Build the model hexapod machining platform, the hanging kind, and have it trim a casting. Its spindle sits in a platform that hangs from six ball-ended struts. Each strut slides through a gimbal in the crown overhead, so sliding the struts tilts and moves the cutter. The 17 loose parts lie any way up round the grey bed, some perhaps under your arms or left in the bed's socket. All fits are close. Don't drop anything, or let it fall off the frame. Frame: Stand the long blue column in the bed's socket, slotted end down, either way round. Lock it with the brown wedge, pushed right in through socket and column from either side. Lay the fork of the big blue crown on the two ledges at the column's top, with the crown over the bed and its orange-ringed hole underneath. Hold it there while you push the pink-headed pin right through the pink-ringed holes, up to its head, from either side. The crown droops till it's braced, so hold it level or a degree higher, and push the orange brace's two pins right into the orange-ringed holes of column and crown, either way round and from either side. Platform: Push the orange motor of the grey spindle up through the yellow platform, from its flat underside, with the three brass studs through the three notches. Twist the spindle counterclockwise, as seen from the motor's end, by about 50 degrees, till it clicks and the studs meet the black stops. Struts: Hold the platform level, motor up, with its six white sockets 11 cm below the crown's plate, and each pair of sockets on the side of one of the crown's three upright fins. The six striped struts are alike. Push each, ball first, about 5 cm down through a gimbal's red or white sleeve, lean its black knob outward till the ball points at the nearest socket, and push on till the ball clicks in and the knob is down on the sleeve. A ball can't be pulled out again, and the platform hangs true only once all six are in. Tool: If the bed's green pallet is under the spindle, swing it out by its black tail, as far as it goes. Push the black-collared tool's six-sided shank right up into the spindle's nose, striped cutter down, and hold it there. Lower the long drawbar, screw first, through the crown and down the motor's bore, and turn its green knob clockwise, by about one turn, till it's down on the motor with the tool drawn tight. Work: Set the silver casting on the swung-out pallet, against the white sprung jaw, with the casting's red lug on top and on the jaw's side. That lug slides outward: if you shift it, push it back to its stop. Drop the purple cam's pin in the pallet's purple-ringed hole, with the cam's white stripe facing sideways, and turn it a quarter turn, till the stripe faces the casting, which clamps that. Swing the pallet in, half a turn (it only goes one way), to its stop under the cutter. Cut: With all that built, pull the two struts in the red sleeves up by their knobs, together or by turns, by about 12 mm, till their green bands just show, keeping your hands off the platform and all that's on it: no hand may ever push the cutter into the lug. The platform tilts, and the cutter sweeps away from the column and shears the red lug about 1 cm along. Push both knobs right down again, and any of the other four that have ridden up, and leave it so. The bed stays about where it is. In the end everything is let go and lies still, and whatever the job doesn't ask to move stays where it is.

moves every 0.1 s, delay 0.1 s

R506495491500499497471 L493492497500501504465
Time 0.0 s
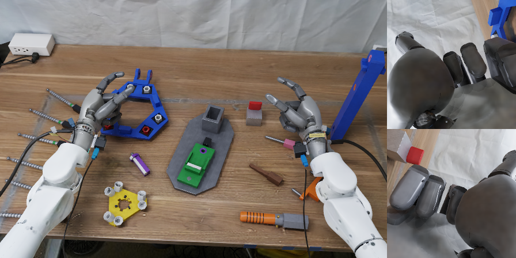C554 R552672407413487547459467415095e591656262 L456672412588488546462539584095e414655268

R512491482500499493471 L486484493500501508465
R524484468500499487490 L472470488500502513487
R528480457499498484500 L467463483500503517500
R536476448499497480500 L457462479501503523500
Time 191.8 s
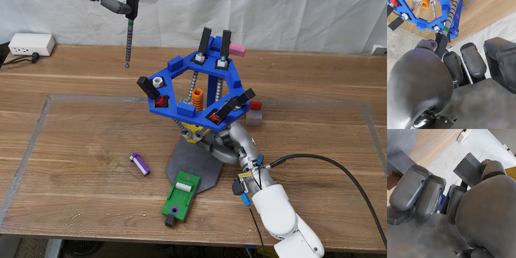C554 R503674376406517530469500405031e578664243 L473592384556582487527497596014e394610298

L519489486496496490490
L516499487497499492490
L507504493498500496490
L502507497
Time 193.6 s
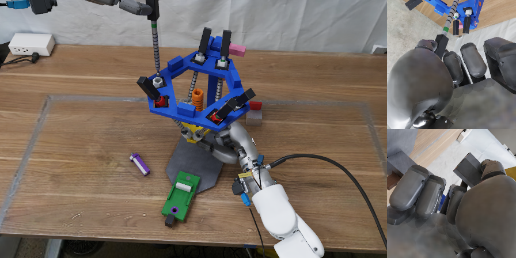C554 R503674376406517530469500405031e578664243 L481590378568572485523498597014e392614294

L498507500501500500490
L499505500
L499504500
L500505500
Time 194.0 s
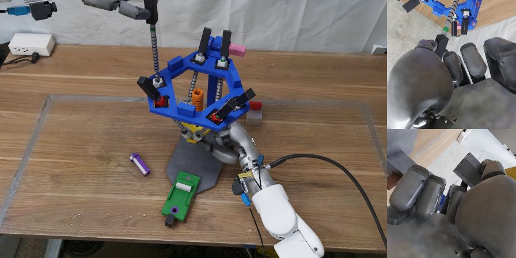C554 R503674376406517530469500405031e578664243 L480592379568572487522497597014e391615292

L500507500
L500509500
L500509500
L500509500
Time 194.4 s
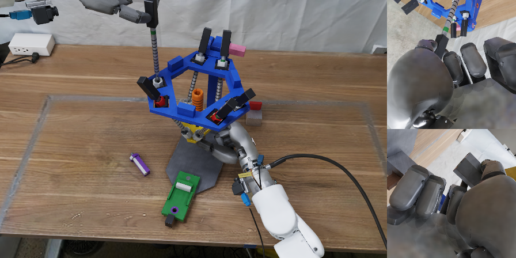C554 R503674376406517530469500405031e578664243 L480594379568572487522497597014e391616291

L500509500
L500508500
L500507499
L500505499
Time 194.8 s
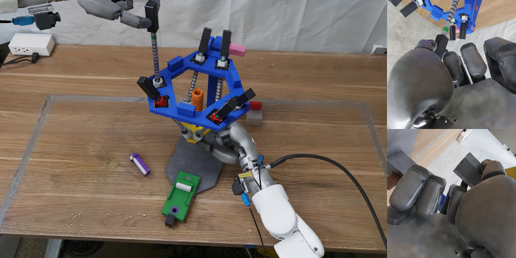C554 R503674376406517530469500405031e578664243 L480596379568572487522497597014e391617290

L500505500
L500503500
L500502500
hold
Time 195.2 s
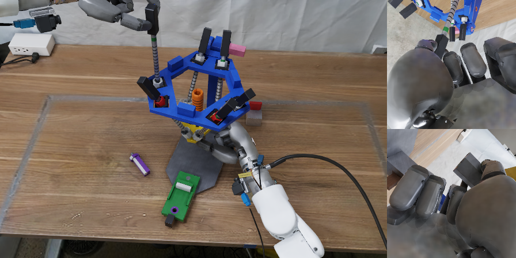C554 R503674376406517530469500405031e578664243 L480597379568572487523497597014e391618290

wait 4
L500509500
L500516500
L499521499500500499490
L498521499
L494519498501500495490
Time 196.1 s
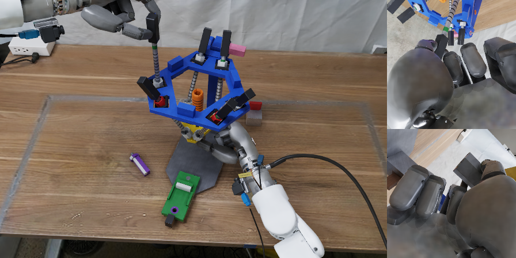C554 R503674376406517530469500405031e578664243 L480603379569571487523496597014e391621287

L490519497502501491490
L488520497502500489490
L488520497502499488490
L490520497502500488490
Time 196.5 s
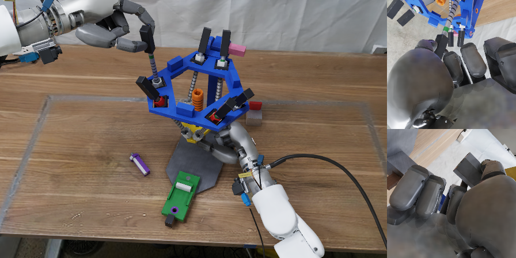C554 R503674376406517530469500405031e578664243 L477608378577563490523489597014e391629280

L490520498502500488490
L492520498503500488490
L493520498503500488490
L495521499502500489490
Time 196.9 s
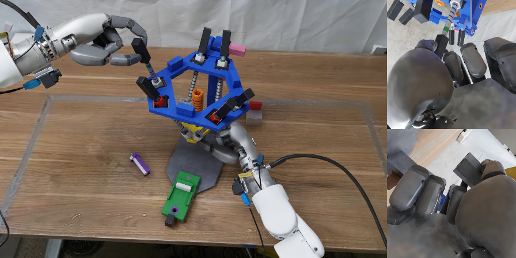C554 R503674376406517530469500405031e578664243 L474614377586550492520480596014e395638273

L496521500502499490490
L499517501501499493490
L501514501499500497490
L502509501
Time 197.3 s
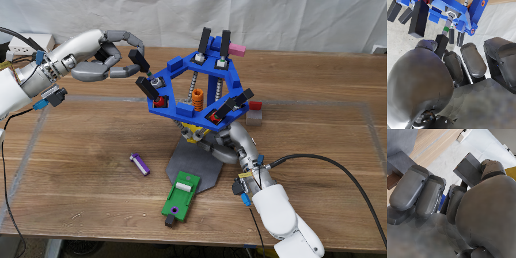C554 R503674376406517530469500405031e578664243 L473620377592539494517474595014e400644270

L502506500
L502504500
L502503500
L501503500
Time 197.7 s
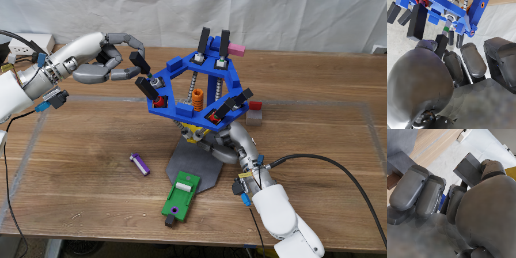C554 R503675376406517530469500405031e578664243 L473621377592539494517475595014e400645270

L501502500
L501502500
hold
hold
hold
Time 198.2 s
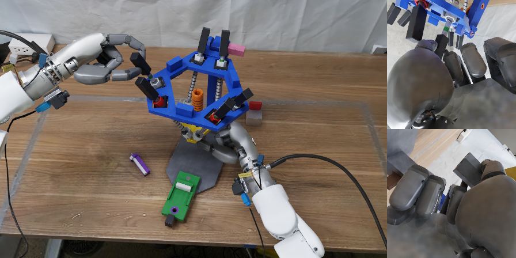C554 R503675376406517530469500405031e578664243 L473622377592539494517475595014e401645269

hold
L500503500499498497490
L500505500498496495490
L501507500498495495490
L501506500499496497490
L501505500
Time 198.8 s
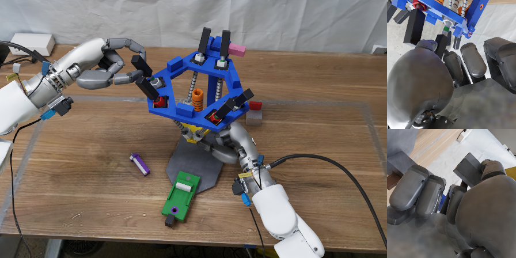C554 R503675376406517530469500405031e578664243 L473624377594534497512477597014e402647267

L501504500
L502505501
L502506501
L503507501
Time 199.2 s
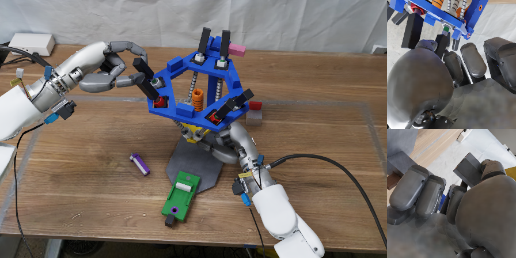C554 R503675376406517530469500405031e578664243 L474626377594534498510476597014e403648266

L503507501
L503508501
L502506501
L503507501
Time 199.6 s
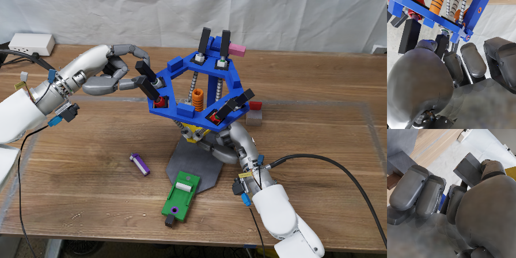C554 R503675376406517530469500405031e578664243 L475628378594533498510476597014e403649266

L504509501
R499499499 L504509501
R498498499 L500500500500500500490
R498498499
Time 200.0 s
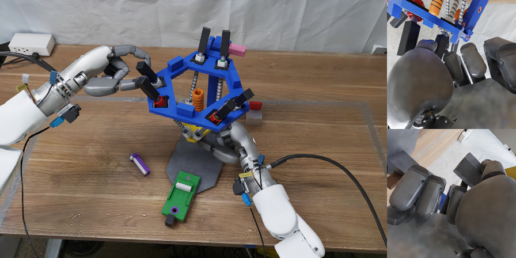C554 R504675376406517531469500405031e578664243 L475628378595533499510475596014e404649266

R498499499
R498499499
R499499499
L500501500500500500518
L500501500500500500518
L500501500500500500515
R501501501
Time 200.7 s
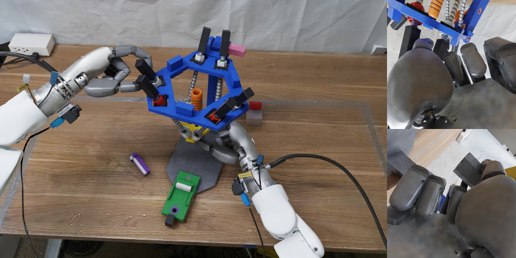C554 R503674376406517530470500405031e578664243 L476629377594533498510476596027e404649266

R502502502
R502502502
R502501501
R501503501
R501505502501500501490
R500508502
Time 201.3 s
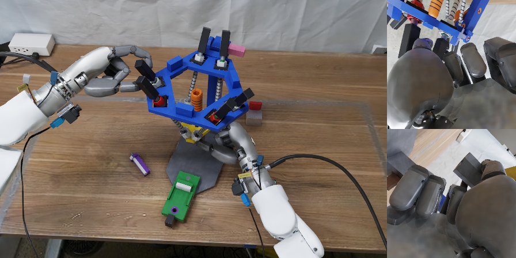C554 R503674376406516530470501405031e578664244 L475629378594533498510476596027e404649266

R499509502500499501490
R499511501500499501490
R500513501
R500514500
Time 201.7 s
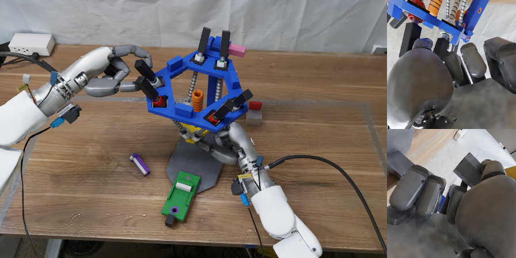C554 R503675376405513529471503404031e577664246 L475629378594533499510475596027e404649266

R500516500498500500490
R500518500
R500520499
R501520499497500498490
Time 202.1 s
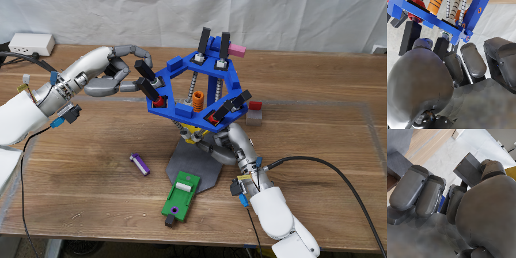C554 R502676377405511529471504404031e577664247 L475629378594533499510475596027e404649266

R501521499497500498490
R501521499497500498490
R501521498497500498490
R501519498496500497490
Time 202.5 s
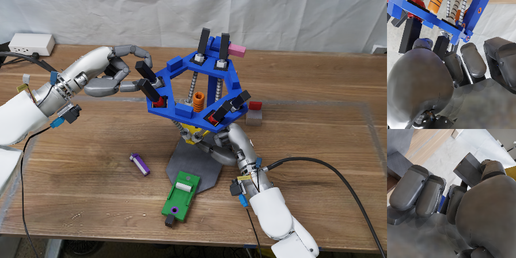C554 R503677377405510530471504404031e576664248 L475629378594533499510475596027e404649266

R500519498496500497490
R500518497496500498490
R501518497497500498490
R501515497497500498490
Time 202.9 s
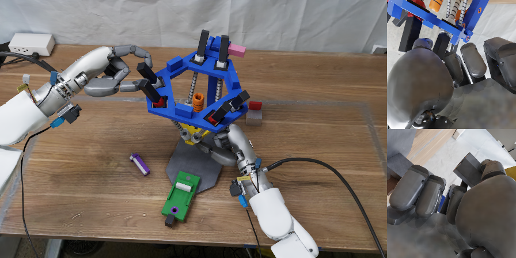C554 R502678377405510529471504404031e576664248 L475629378594533499510475596027e404649266

R500500500500500500490
hold
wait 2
R500502500500500500528
R500502500500500500528
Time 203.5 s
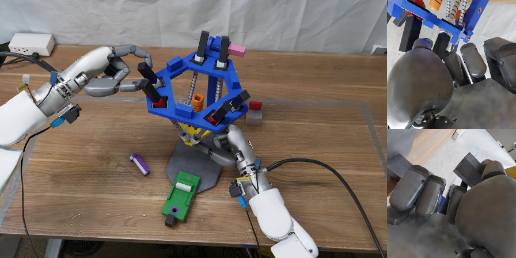C554 R502678377405510529471504404031e576664248 L475629378594533499510475596027e404649266

R500502500499500500523
R499497500
R500497500
R500499500
